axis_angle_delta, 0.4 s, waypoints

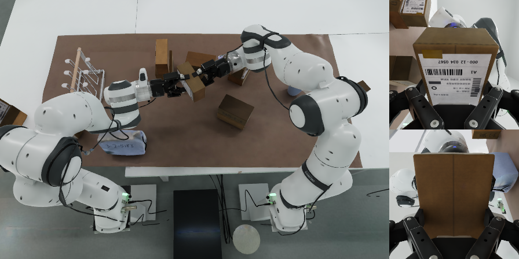R 433 22 250, -48 88 0, 0 0 -100, 79. L 426 36 249, 17 -98 -1, 2 0 100, 85. Camera -140 10 1135, 37 1 -93, -1 -100 -1

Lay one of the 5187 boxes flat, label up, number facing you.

right position: 0.0 0.0 0.0; rotation: -0.79 -0.15 -0.60 0.5; gripper: 8.8
left position: 0.0 0.1 0.0; rotation: 0.86 0.39 0.34 0.2; gripper: 4.5
